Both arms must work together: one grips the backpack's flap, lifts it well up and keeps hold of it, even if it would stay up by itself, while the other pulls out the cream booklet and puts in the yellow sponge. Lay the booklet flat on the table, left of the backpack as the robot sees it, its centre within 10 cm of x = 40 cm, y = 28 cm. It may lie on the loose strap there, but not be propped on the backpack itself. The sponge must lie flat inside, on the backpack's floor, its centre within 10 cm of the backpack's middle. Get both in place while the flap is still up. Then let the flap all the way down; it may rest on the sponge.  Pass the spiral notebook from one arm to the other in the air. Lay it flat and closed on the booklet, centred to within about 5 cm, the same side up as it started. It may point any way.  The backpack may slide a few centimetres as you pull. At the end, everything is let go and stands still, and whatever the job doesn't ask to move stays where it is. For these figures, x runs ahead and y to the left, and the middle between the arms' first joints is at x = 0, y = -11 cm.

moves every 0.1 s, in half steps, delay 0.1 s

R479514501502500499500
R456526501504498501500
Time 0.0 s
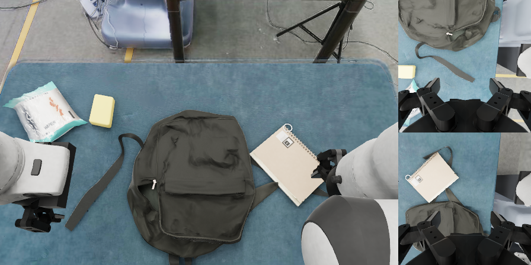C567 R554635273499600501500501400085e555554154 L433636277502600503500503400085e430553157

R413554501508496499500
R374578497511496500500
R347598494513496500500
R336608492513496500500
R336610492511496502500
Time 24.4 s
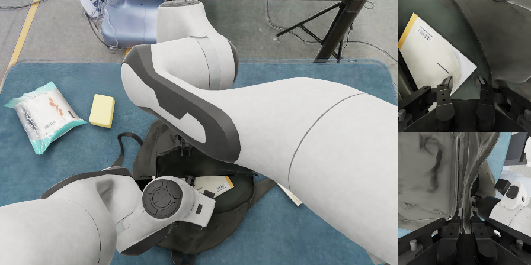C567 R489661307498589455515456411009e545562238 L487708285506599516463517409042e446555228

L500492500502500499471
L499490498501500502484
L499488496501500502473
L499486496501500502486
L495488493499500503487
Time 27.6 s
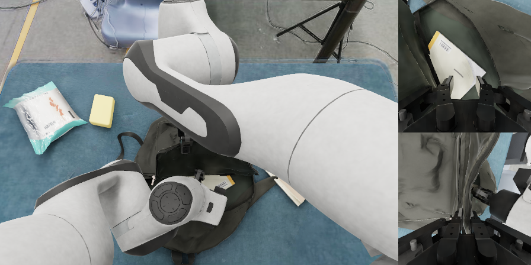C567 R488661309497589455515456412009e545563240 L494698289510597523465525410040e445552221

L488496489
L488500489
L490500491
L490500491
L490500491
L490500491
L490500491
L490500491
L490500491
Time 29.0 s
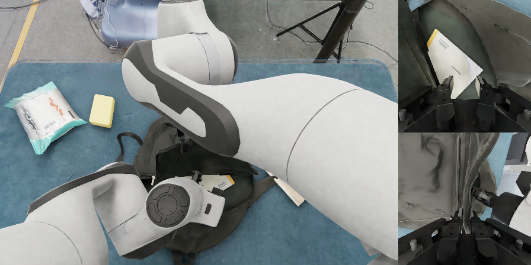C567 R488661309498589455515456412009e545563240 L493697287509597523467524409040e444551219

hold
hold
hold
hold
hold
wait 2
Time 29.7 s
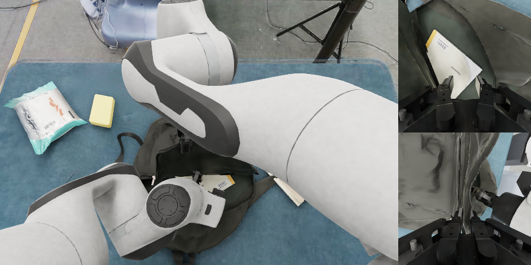C567 R488661309498589455515456411009e545563240 L493697287509597523466524409040e444551219

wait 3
L505516507
L507534514
L510546518
L514560521
L522570522
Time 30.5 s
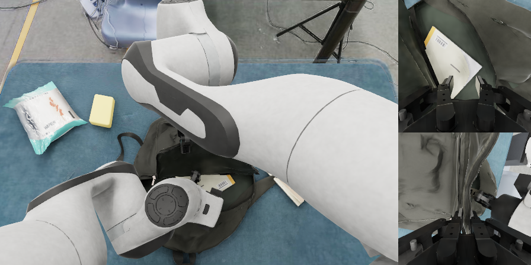C567 R489661309499589455515456411009e545563240 L491698288508597523465524410040e445551220

L525576523
L524564521
L522550520
L519536517
R496498501 L515528518
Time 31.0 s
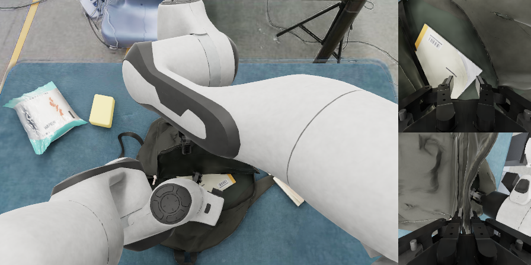C567 R489661309499589455515456411009e545563240 L493705288508597522465523409040e449555226

R496498501 L513524519
R496498501 L512522517
R496498501 L512522517
R496498501 L512522517
R496498501 L512522517
R496498501 L512522517
R496498499 L512524517
R496500499 L513522512
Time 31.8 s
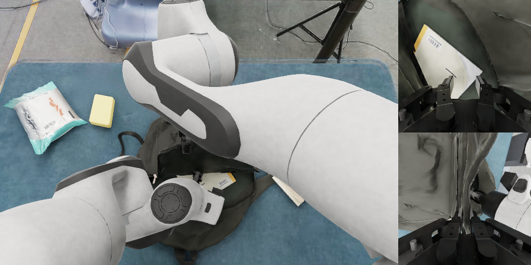C567 R489661309499590455515456411009e545563239 L493705290509597523465524410040e450556227

R496500499 L508520506
R496500499 L505514502
R494500500 L502508499
R496500499 L502506499
R496500499 L502506499
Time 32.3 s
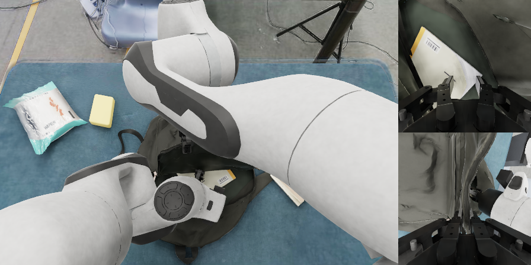C567 R489661309499590456515456411009e545563239 L494707291509597523465525410040e452557229

R496500499 L502506499
R496500499 L502506499
R496500499 L502506499
R496500499 L502506499
R496500499 L502506499
R496500499 L502506499
R496500499 L501506497
R496500499 L501506497
R496500499 L501506497
R496500499 L501506497
R496500499 L501506497
R496500499 L501506497
R496500499 L502502499502498499500
R496500499 L502498499504498499500
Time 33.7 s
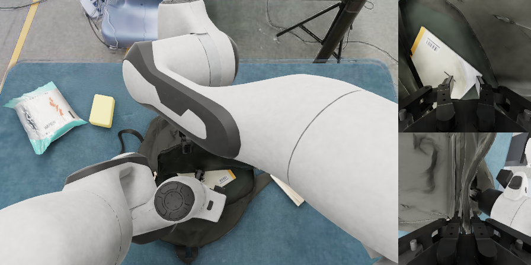C567 R489661309499590456515456411009e545563239 L494707291509597523466525409040e452557229

R496500499 L503496503506498498495
R496500499 L504496505506498498495
L504496505508498497490
L503496503508498497495
L503496503508496497491
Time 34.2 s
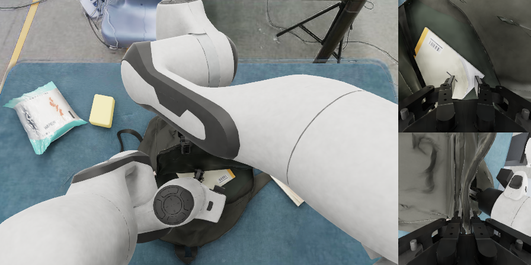C567 R489661309499590456515456411009e545563239 L494706292510596527467529410032e455558228

L503498503506496498500
L504498501506498498492
hold
hold
L501500496
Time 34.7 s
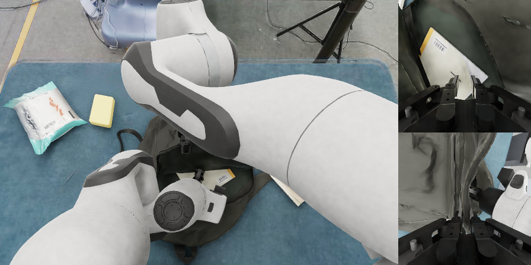C567 R489661309499590456515456411009e545563239 L495706294510595531468533411022e461559225

L498500494
L498500494
L498500494
L498500494
L498500494
L498500494
L498500494
L498500494
L498500494
L498500494
L498500494
L498500494
L498500494
L498500494
L499500496
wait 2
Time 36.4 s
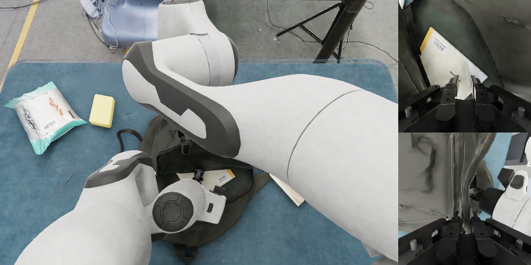C567 R489661309498589455515456411009e545563240 L495706293510594531469533411022e462559225

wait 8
L500496500500500500489
L500496500500500500489
L500496500500500500478
L500494500500500500488
L500494500500500500489
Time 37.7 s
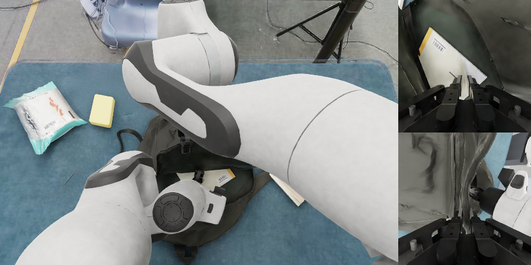C567 R489661309498589455515456411009e545563240 L495706293511594531469533411007e462559225

L499498496
L499498496
L499498496
L499498496
L499498496
L499498496
L499498496
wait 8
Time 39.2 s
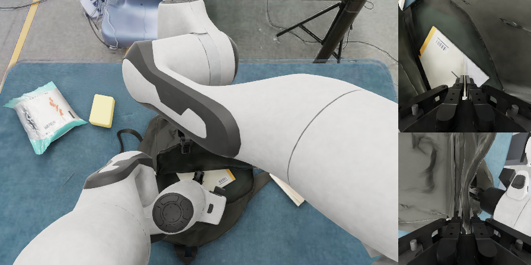C567 R489661309498589455515456411009e545563240 L495706293510594531469533411003e462559225

hold
hold
hold
R499486503 L500482500
R500472506 L499464498
R500460511 L500444494
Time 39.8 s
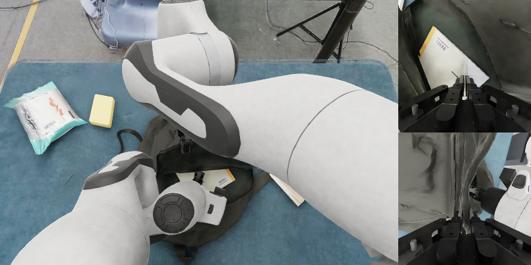C567 R489661309498589455515456411009e545563240 L495705292510595531469532411003e460558224

R500450511 L499426490
R500446511 L494430489499500496497
R501448510 L489440487497500497497
R502462506 L488458483493500498497
R504476501 L487472481490500501497
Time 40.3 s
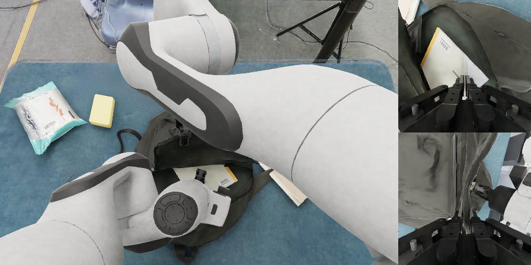C567 R488653312498590456516457411009e545563239 L496695290509595530469531410003e449552218

R505488496 L490480478486500503497
R505492496 L491482475484500503497
R505494496 L491478467480500505497
R505494496 L491472461477500506497
R505494496 L488456443473500507497
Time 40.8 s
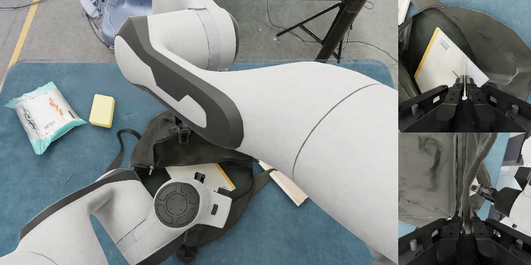C567 R488652312498590456516457411009e545563239 L494692284505598519468520407003e443549211

R505494496 L488444430468500507497
R505494496 L489428419472500505497
R505496496 L492418412477500502497
R506498498 L491412408483498500497
R506500498 L487410403485500499497
